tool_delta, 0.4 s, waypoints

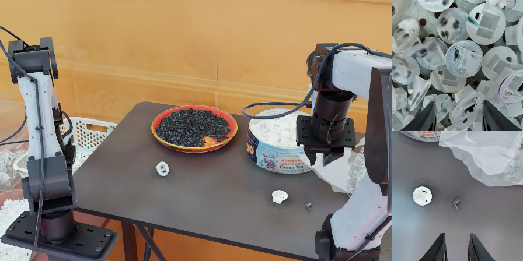R 237 514 754, 4 94 33, 99 0 -12, 21. L -391 811 1106, 0 98 20, 100 -1 5, 41. Camera 648, 0 51 86, 100 0 0

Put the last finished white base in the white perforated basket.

R500500500500500500501 L524504400501503500505
